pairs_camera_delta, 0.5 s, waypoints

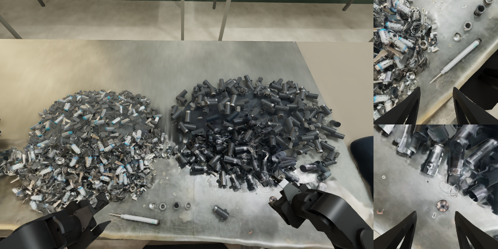R 287 236 534, -16 26 95, 80 -54 28, 52. L -231 250 464, 27 19 94, 64 69 -33, 45. Camera 646, 2 -46 -89

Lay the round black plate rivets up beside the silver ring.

R: position x=+12 y=+8 z=+13 rotation rx=-2.9 ry=+0.8 rz=-1.7 grip=-1 | L: position x=-7 y=-1 z=-11 rotation rx=+0.5 ry=+0.9 rz=-0.4 grip=+1
